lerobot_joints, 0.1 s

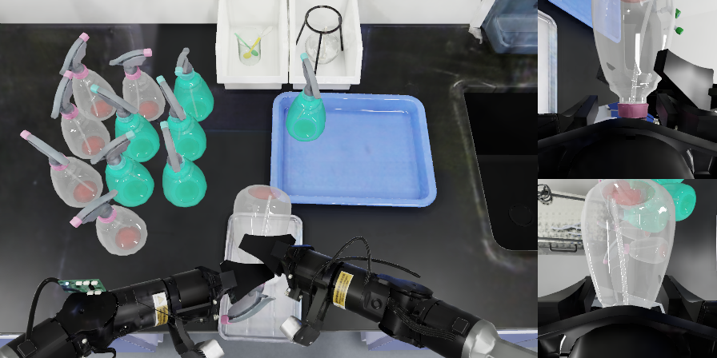R joints 52 70 -30 -34 -20 -68, 194 15 229, 44 84 -32, -2 -35 -94, 65. L joints -43 59 -26 83 -24 28, 156 21 224, 32 -86 -39, -3 -42 91, 64. Camera 5 5 860, 44 -1 -90, 0 -100 1
{"right_j1.pos": 52.0, "right_j2.pos": 69.9, "right_j3.pos": -30.4, "right_j4.pos": -34.4, "right_j5.pos": -20.0, "right_j6.pos": -67.7, "right_grip.pos": 76, "left_j1.pos": -43.3, "left_j2.pos": 59.1, "left_j3.pos": -26.2, "left_j4.pos": 82.8, "left_j5.pos": -24.2, "left_j6.pos": 28.4, "left_grip.pos": 75}

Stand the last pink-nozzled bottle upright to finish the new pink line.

{"right_j1.pos": 51.9, "right_j2.pos": 69.9, "right_j3.pos": -30.4, "right_j4.pos": -34.4, "right_j5.pos": -20.0, "right_j6.pos": -67.7, "right_grip.pos": 29, "left_j1.pos": -44.6, "left_j2.pos": 59.2, "left_j3.pos": -26.9, "left_j4.pos": 83.4, "left_j5.pos": -22.9, "left_j6.pos": 28.3, "left_grip.pos": 28}
